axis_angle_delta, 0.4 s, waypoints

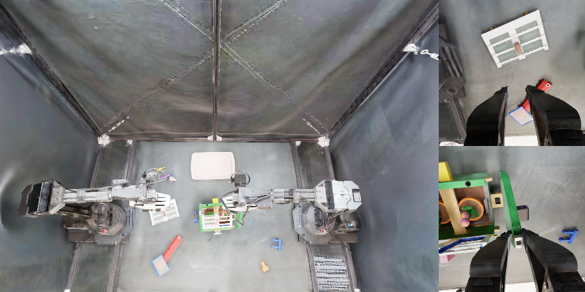R 24 -111 150, 0 -7 -100, 1 -100 7, 9. L 25 246 166, 0 0 -100, 0 -100 0, 21. Camera -208 8 1243, 44 -2 -90, 0 -100 3

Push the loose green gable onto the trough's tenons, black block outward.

right position: 0.0 0.0 0.0; rotation: -0.98 -0.15 0.15 0.1; gripper: 2.4
left position: 0.0 0.0 0.0; rotation: 0.39 -0.72 0.57 0.2; gripper: 2.1
